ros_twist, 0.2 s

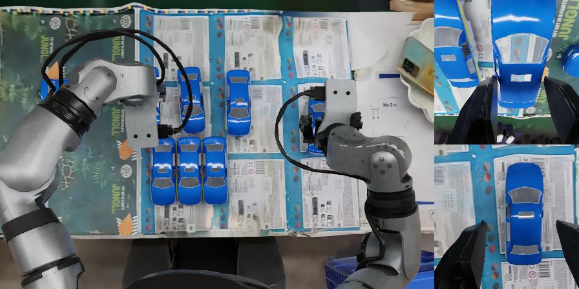R 300 -211 75, 43 -2 -90, -2 -100 1, 59. L 337 103 89, 14 3 -99, -7 100 2, 40. Camera 150 3 865, 13 -3 -99, 1 -100 3

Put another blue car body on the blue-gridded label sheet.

right_twist: {linear: {x: -0.003, y: -0.016, z: -0.001}, angular: {x: 0.01, y: 0.06, z: 0.00}}
right_gripper: {position: 0.060}
left_twist: {linear: {x: 0.008, y: -0.011, z: 0.000}, angular: {x: -0.01, y: 0.00, z: -0.02}}
left_gripper: {position: 0.034}
